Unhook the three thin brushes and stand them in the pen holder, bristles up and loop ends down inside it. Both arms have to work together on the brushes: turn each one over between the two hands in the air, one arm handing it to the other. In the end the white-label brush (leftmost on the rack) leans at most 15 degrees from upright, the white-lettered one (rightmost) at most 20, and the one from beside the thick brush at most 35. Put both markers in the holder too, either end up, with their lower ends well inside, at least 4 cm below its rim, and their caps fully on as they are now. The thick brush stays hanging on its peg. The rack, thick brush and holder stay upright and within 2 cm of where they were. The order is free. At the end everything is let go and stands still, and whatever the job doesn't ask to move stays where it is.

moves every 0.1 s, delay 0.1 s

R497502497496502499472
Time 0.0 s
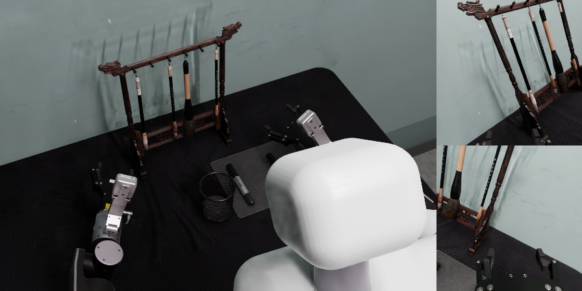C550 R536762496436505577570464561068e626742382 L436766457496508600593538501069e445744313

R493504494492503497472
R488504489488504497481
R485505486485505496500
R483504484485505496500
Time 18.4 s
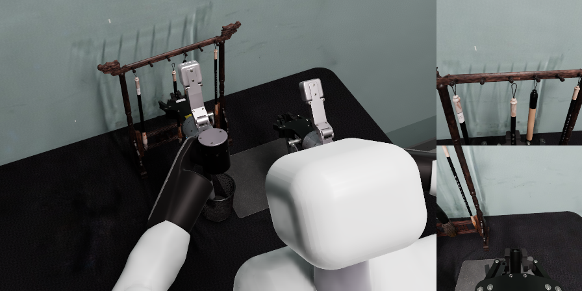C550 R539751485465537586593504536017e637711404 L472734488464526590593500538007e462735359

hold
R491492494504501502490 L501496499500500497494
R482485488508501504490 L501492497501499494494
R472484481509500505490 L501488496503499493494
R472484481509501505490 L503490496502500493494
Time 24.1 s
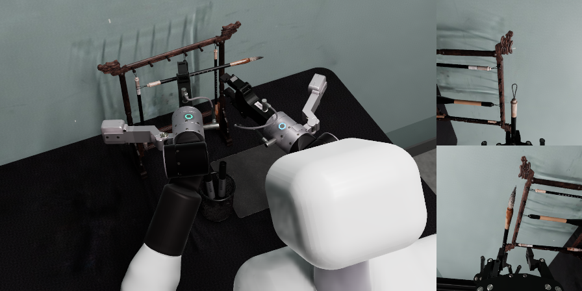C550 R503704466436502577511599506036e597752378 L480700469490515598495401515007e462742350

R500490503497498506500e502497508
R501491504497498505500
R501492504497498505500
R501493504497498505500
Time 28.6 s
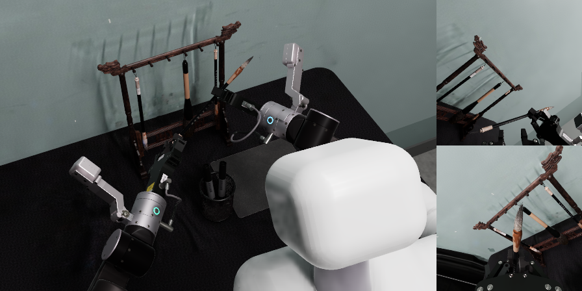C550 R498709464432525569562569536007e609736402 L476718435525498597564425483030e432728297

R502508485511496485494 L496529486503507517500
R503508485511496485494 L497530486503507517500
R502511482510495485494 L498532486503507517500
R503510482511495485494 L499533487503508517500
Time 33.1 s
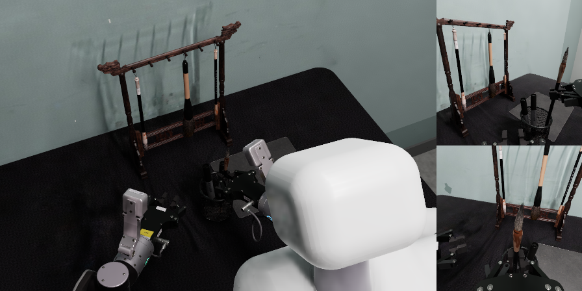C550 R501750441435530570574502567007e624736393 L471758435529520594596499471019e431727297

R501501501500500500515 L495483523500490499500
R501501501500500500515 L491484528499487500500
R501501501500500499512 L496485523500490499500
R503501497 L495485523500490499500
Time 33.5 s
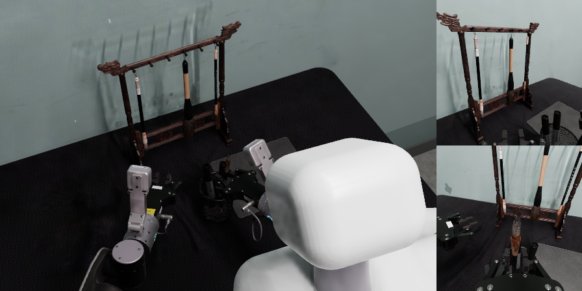C550 R501751441435530570574502567020e624736393 L467752445514521597599499486019e434733304

R507500493 L491485528499487500500
R506500493 L494486523500490500500
R509501488 L495486523500490500500e518517525
R513500484 L490486528499487500500e523518532
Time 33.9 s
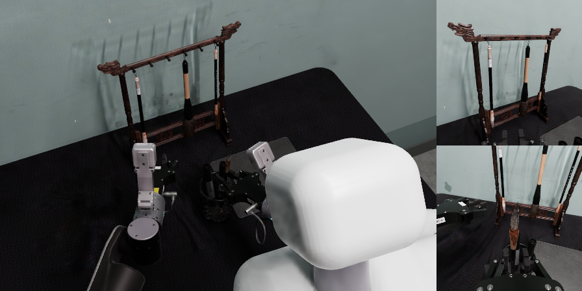C550 R504750439436530570574501567021e627735392 L463748454496523597600500504019e440739314

R511502485 L494485523500490499500
R515500491 L493486523500490499500
R518499494 L490488524499488500500
R518499495 L494487523499490500500
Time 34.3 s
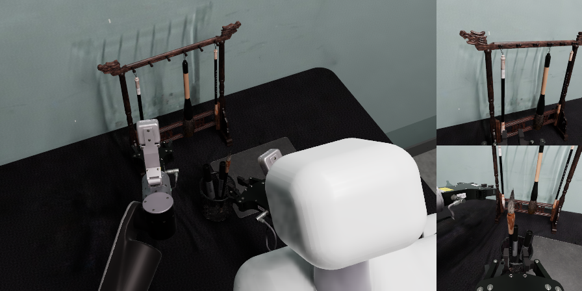C550 R510750435436531570574501567021e632732390 L459743464480524595598500521019e447744325

R510499496 L498492513500495500500
R508498501 L497494511500496500500
R508497505 L495495511499494500500
R508498506 L497493511500495500500
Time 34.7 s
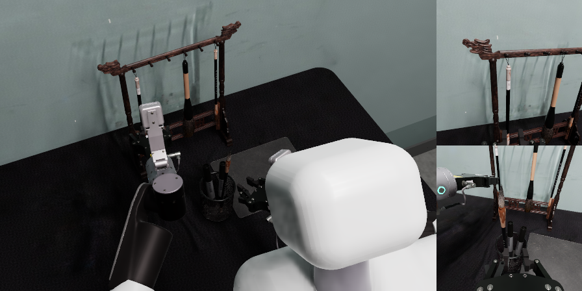C550 R514750435436531570574501567021e637729389 L457740469471525592596500530019e452744334

R506498504 L498495509500496500500
R505498503 L497497507499496500500
R505498502 L498497507
R505499502 L498497507500497500500
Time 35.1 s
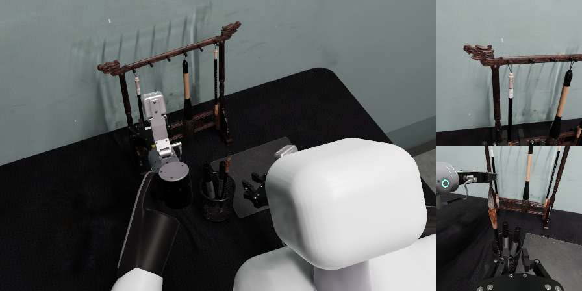C550 R516749437436531570574501567021e639726389 L456738473467525591594500534019e455744339

R504499502 L497497506500496500500
R504499502 L499497506
R502499501 L499498503
hold
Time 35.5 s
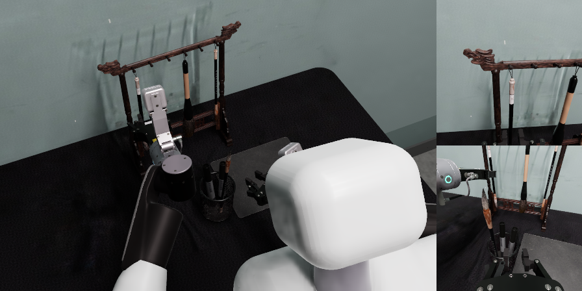C550 R518749438436531570574501567021e641725389 L455737475464525590593500537019e457744342

hold
hold
L496500508
L493500516
L491499519
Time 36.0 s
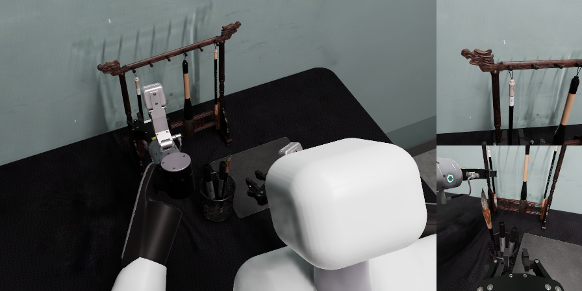C550 R518749438436531570574501567021e641724389 L454738478464526590593500537019e457743344

L492498517
L494499513
L496499511
L498500507500500500482
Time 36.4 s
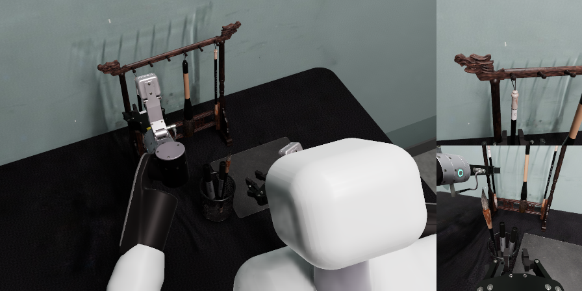C550 R518749438436531570574501567021e641724389 L451737483464526590593500537019e457741348

L499500504500500500482
L500500501500500500492
L500500500500500500494
L500498500500500500494
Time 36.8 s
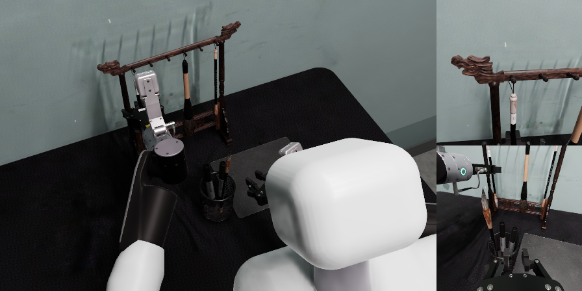C550 R518749438436531570574501567021e641724389 L451737484464526590593500537007e457740349

L500495500500500500494
L501494499
L501494498
L503497495
L504499492
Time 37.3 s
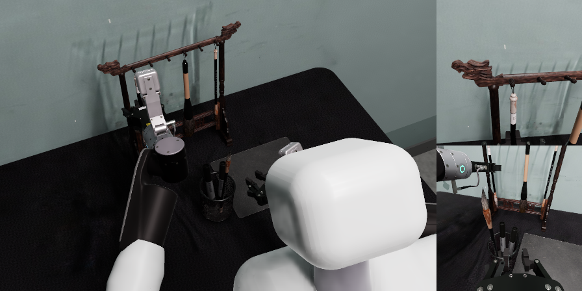C550 R518749438436531570574501567021e641724389 L452735484464525590593501537007e457740349

L503500493
L501500493
L501500493
L502501493
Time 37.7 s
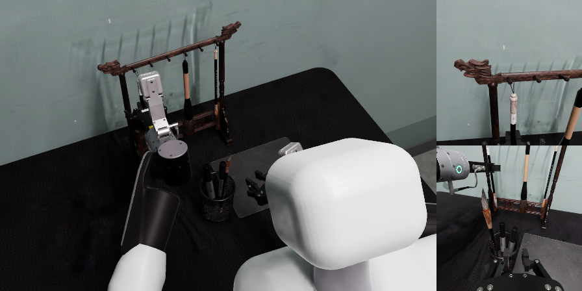C550 R518749438436531570574501567021e641724389 L453735481464525590593500537007e457741347

L502501492
L502501492
L500501495
L499501498
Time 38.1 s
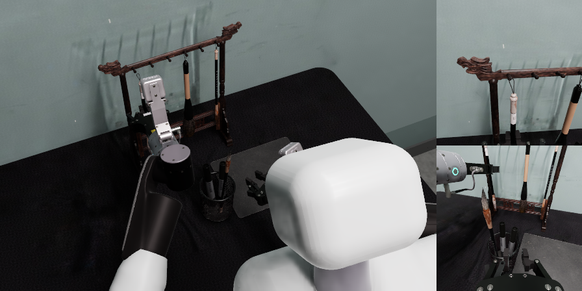C550 R518749438436531570574501567021e641724389 L455735479464525590593500537007e457742346

L498500499
hold
hold
hold
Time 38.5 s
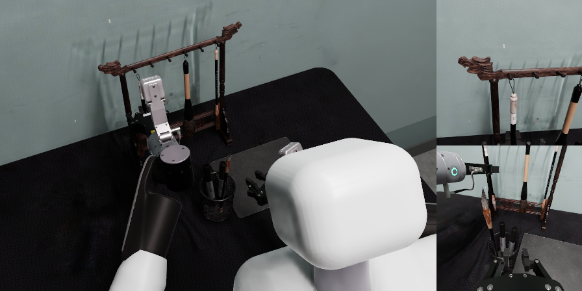C550 R518749438436531570574501567021e641724389 L454735479464525590593500537007e457742345

hold
hold
R499494503497501504515 L502493498501500495494
R498488506495502508515 L504487496503500491494
R496479510493502512510 L506477494506500487494
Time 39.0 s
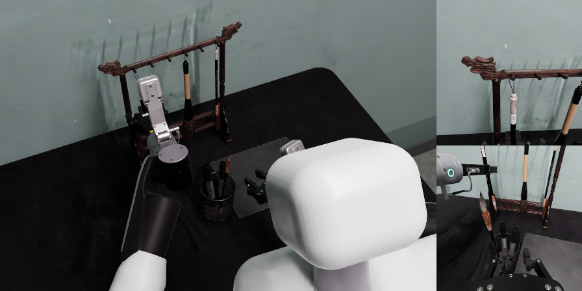C550 R517747439435530570575508566033e641724389 L455733478465526590593494537007e458743345

R495476511491502514500 L508474493506500484494
R496473514492503515500 L508471492507500483494
R496473514492504515500 L508471492507501482494
R495474514491504515500 L508473493507501482494
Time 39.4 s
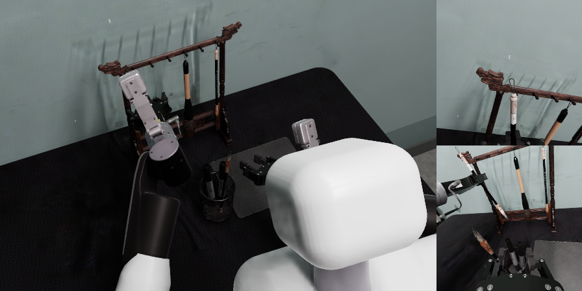C550 R516737444432526568573533560035e641724390 L458722474472526593588468535007e463745345

R494473513491503516500 L509474494507500483494
R495473513491503516500 L511478494507500483494
R496476514491503515500 L511480495507500482494
R495476514491503515500 L511483495507500482494e506502500
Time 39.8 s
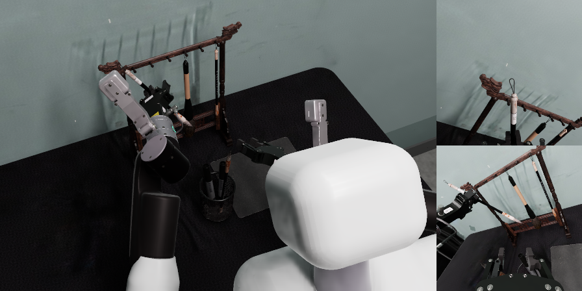C550 R513727448429520567564557551035e638727390 L462713472479523595577444531007e468747346

R495477514491504515500 L512484496507501483494e501501499
R495477514491504516500 L512486496507501484494
R495478514491503516500 L513488496507500483494
R495480514491503515500 L515490497506500483494e504502498
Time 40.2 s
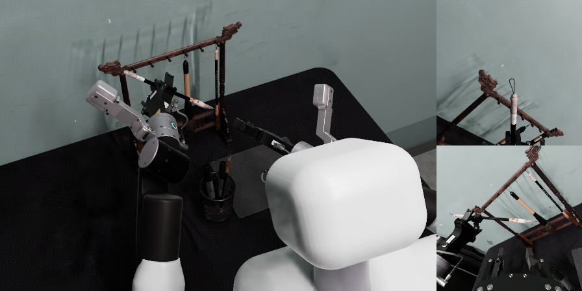C550 R511718453428514568551577538035e634731390 L466707470484518597560424524007e472748345

R495480514490504515500 L515491498506501482494e498501497
R494480513490503515500 L514491498507501484494
R494481513491503516500 L516492498507501484494
R495482514491504516500 L517494498506501483494e504503496
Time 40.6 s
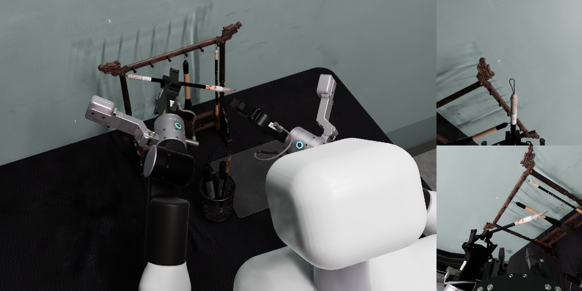C550 R509710458429508570534591524035e627736391 L472704469489511599540409515007e474749344

R494484513490503515500 L516493498506500482494e498501496
R494484512491503514500 L514494499506500486494
R496486510492503512500e478512498 L514495499505501488494
R496489508494502510500 L512497499504501489494e496500497
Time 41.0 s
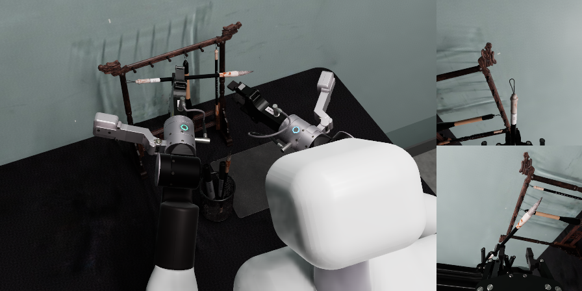C550 R507704463431503572516598511035e619740390 L478701469491505599518402507007e476750343

R498495505497501505500 L507497499503500494494e484498499
R498497504497501504500 L505498500502500497494
R498495505496501505500 L507496500502501495494
R498494505496501506500 L507496500502501494494e491498500
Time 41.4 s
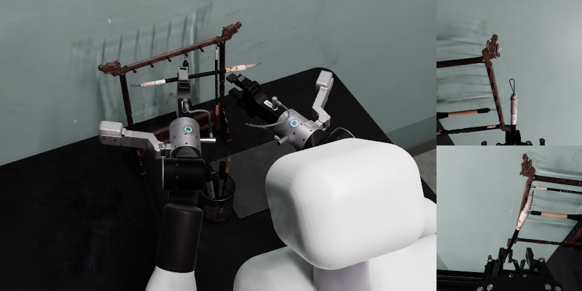C550 R506702465431502573508600505035e614743390 L480701469492503600509400504008e474750342

R498494506496501506500 L506497499503500494494e487497500
R498494505496501505500 L505496499503500495494
R498495505497501504500 L507497500502501495494
R499497503 L504498500e495498501
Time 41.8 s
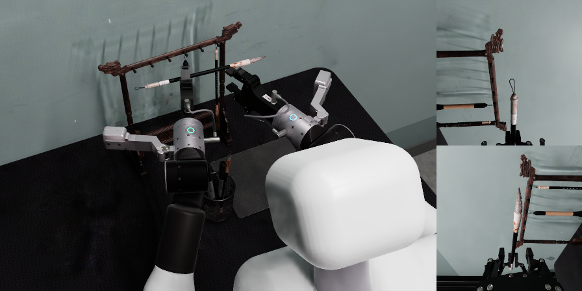C550 R505699466432501574501600500035e611744390 L482700468492500600501400500008e472749342

R500500501 Le492498501
L501498500
L502498500
L501498500
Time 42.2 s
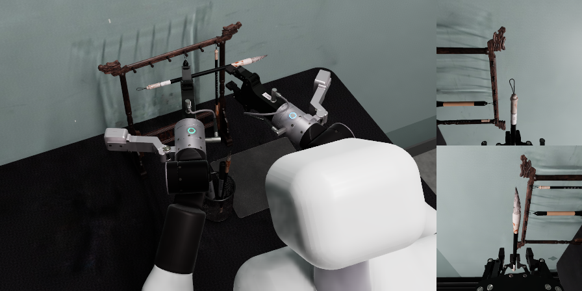C550 R505699467432500574500600500035e610744390 L482700468492500600500400500008e471749342

hold
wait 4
R497500510
R494501520
R491500520
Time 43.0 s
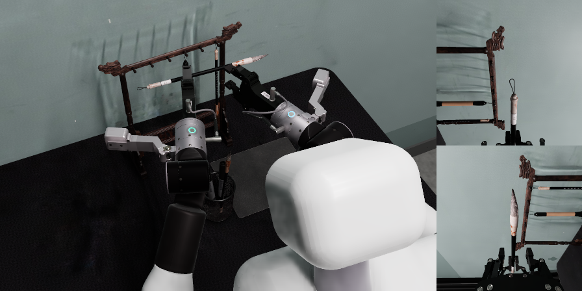C550 R504700470432501574500600499035e609743391 L482699468493500600500400500008e470749342

R490498515 Le487496501
R491498509 Le484495501
R493499506
R496499502501500500465
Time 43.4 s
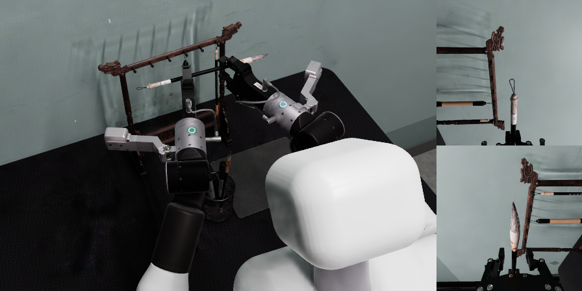C550 R501700475433501574500600499035e605743394 L482699468493500600500400500008e468748342

R498499500501500500465
R499500500500500500477
R500500500500500500493
R500500500500500500493
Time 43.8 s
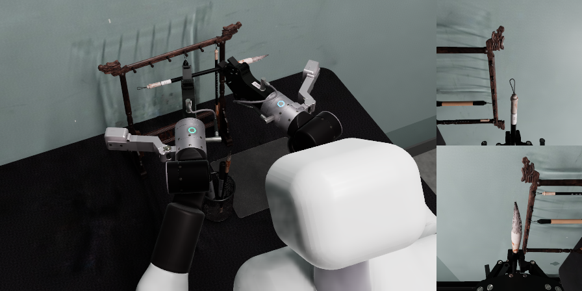C550 R500700475433500574500600500008e605743394 L482699468493500600500400500007e467748342

R500500500500500500493
L500500500500500500524
L500500500500500500524
L500500500500500500518
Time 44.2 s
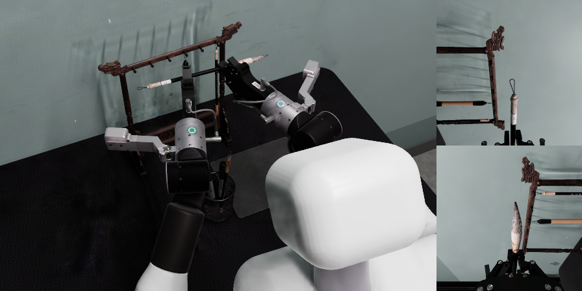C550 R500700475433500574500600500008e605743394 L482699468492500600500400500026e467748342

hold
hold
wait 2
L498500486
L496500472
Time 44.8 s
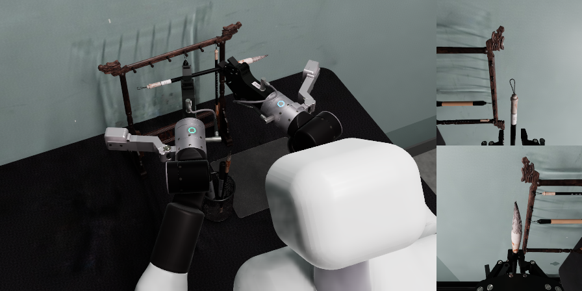C550 R500700475433500574500600500008e605742394 L483699466493499600500400499029e465748339

R500501499502499497493 L493506466501502505500
R500501498504497493493 L491510466503504509500
R501501499504497494493 L491511474502504508500
R501500498506496491493 L491514481502505511500
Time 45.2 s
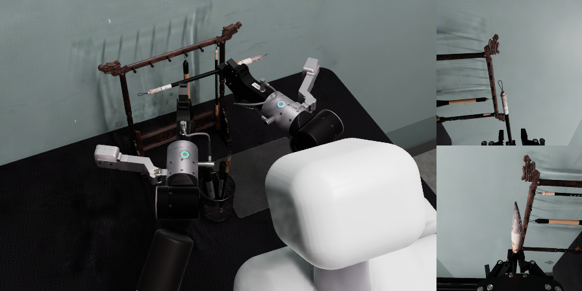C550 R500700475431501572506600504008e608741396 L480701454498496600508400496029e459749326

R500502496508494486493 L491516483504507515500
R501501496510494484493 L489520484504508517500
R502501496511494484493 L489520485504508517500
R502502495510494484493 L488521486504508516500
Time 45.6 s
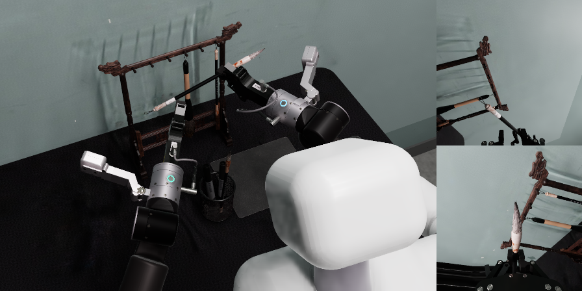C550 R500702473425508566526595518008e614736400 L478705447513488598530406485029e449745312

R502502496510494485493 L488523486503508516500
R501501496511493485493 L488523487503507517500
R501502496511493484493 L489523487504507517500
R502503496511493485493 L490524487504508517500
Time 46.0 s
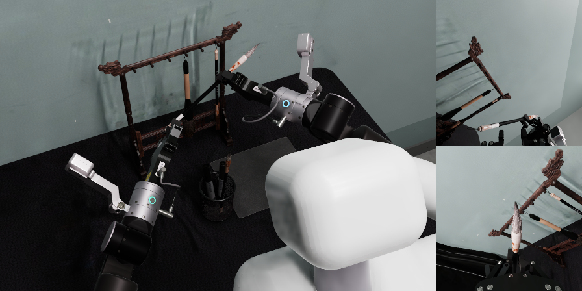C550 R500704470421516560544583535008e619729404 L475712441528485595548417472029e440738302

R503503496511493486493 L490525487504508517500
R503505495511492486493 L491526488504508517500
R503504494511492487493 L492528489503507517500
R503505493512491488493 L493529489503507517500
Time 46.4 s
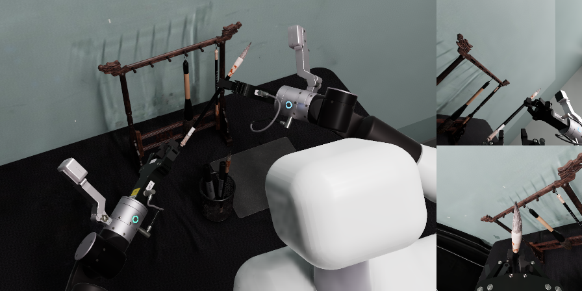C550 R501706467419523553553566553008e624723406 L473721435544487589563434459029e434730297

R503506492512490488493 L494530489504508516500
R504508491512490489493 L495531490504508516500
R504508491513489491493 L495531491504508516500
R504510489512488492493 L497532491505508516500
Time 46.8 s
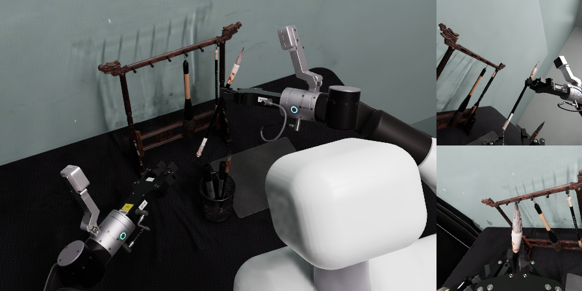C550 R501708462414526544551546572008e629717407 L473732430558493581570454446029e431727297

R505511489512488492493 L497535492505508516500
R505511489512487493493 L499536493504508516500
R505511488512486494493 L499536493504508516500
R506512488511487495493 L500535493505508516500
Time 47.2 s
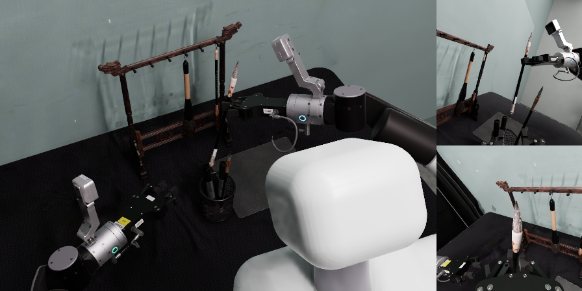C550 R502712456409527531538527589008e635713405 L473747426568503573571476434029e430726300

R505512489510488496493e508495496 L500533494505507515500
R504508494506492497493 L500521497503504509500
R503507495505494498493 L500517498502504507500
R503506494506493498493 L500518496502505508500
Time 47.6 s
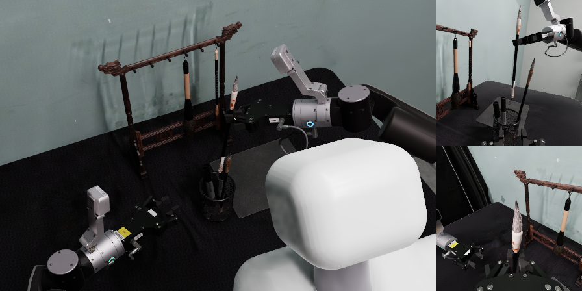C550 R504716452406528520525515596008e637711404 L474757424574511567568492427029e430727302

R503506495505494498493 L500516497502503507500
R503504497504495498493 L500513498502503505500
R502503497503496499493 L500511499501502504500
R502503498504496499493 L499506501
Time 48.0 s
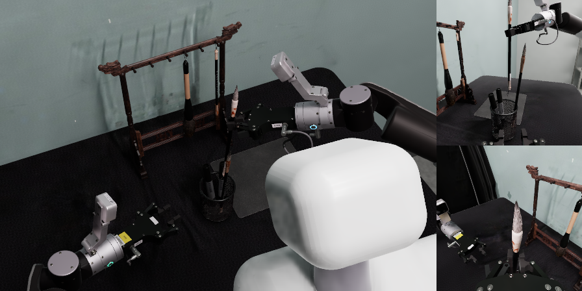C550 R504718450405529514517509598008e638710404 L474762423576516564564500424029e430727304

R502504496504495498493 L500502500
R502504496504495498493
R502504496505495499493
R502504496505495498493
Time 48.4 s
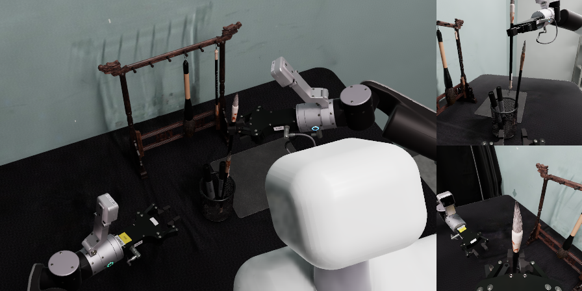C550 R505719447405530508509502600008e639709404 L474762423575516564565500424029e430727304

R502503498503497498493
hold
hold
hold
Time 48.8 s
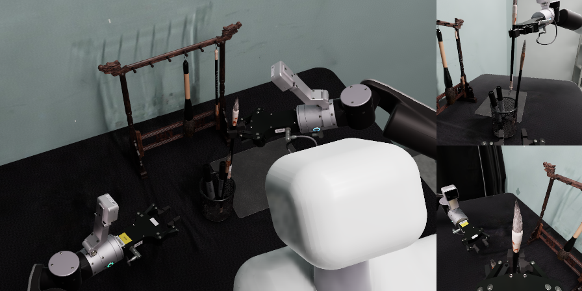C550 R505720447405532507507499600008e639708404 L474763423575516564565500424029e430727304

hold
R502507502500500502493
R504514502500500503493
R504528501
R501534500
R500536498
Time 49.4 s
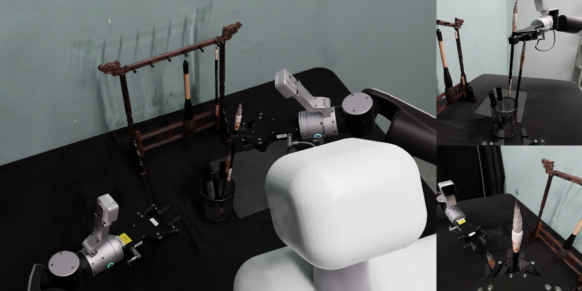C550 R506728448405529507507498600008e639710403 L474763423575516564565500424029e430727304

R500536498
R500534498
R501533498
R501528498
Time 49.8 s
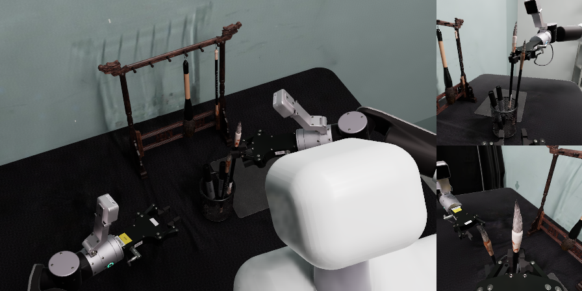C550 R507741448405529507507498600008e639714401 L474763423575516564565500424029e430727304

R501525498
R500516498
R500511498
R500504499
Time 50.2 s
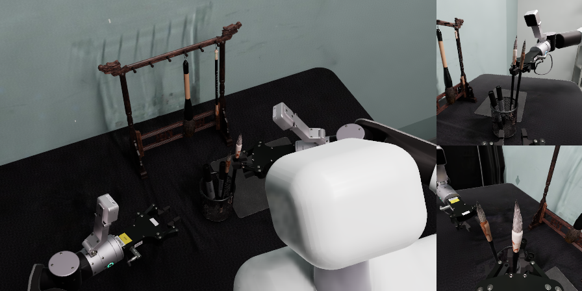C550 R507748447405529507507499600008e638716401 L474763423575516564565500424029e430727304

R499502499
R499502499500500500514
R500502499500500500514
R500502499499500500511
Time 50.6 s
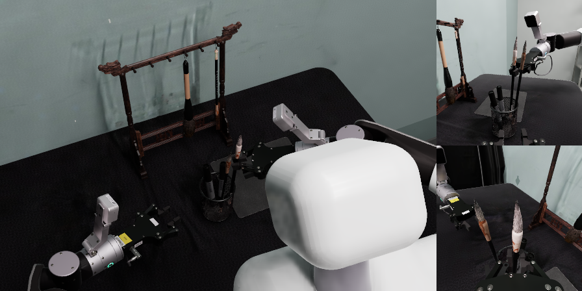C550 R507749447405529507507499600018e638716401 L474763423575516564565500424029e430727304

hold
hold
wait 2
R508499499
R517498499
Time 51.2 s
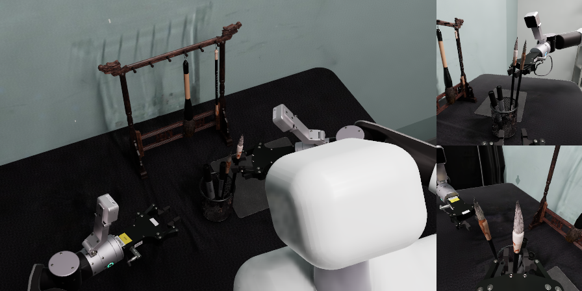C550 R508749447405529506507500600020e639715400 L474763423575516564565500424029e430727304

R528496501
R534495501501501500500
R520493516501508500500
R504492530500513500500
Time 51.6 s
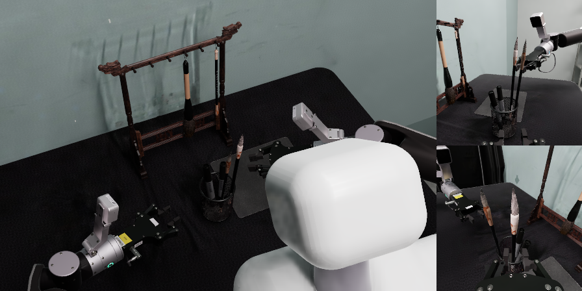C550 R518748450405529512512500599020e644711397 L474763423575516564565500424029e430727304

R497492523501510501500
R492491524501510501492
R489491530500513501492
R489489526501511501494
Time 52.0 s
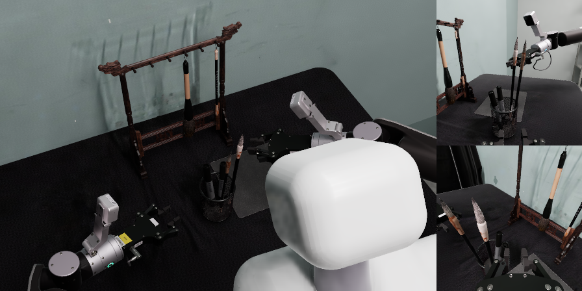C550 R516745461408529528529500596014e642713398 L474763423575516564565500424029e430727304

R490490527501511501500
R488489532501513501500e482517507
R489490527500511501500e483516506
R489490527500511502500
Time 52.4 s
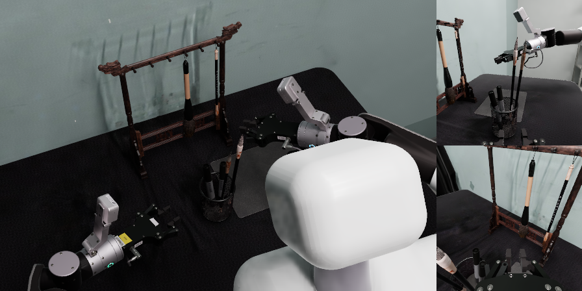C550 R512742473414528543545499589013e636718401 L474763423575516564565500424029e430727304

R489491532501513501500
R489490527501511501500
R489489527501511501500
R490490529501512501500
